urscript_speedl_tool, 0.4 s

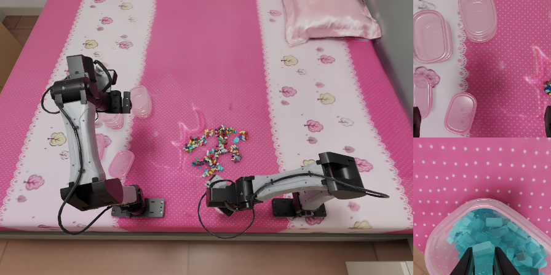R 65 903 201, -18 97 17, 65 -1 76, 17. L -309 648 459, 2 88 47, 100 -2 -1, 98. Camera 966, 0 89 46, 100 1 0

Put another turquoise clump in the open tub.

speedl(in_tool([-0.001, 0.002, 0.002, 0.00, 0.01, 0.00]), a=5) # right
rq_move(145) # right
speedl(in_tool([0.000, 0.000, 0.000, 0.00, 0.00, 0.00]), a=5) # left
rq_move(0) # left
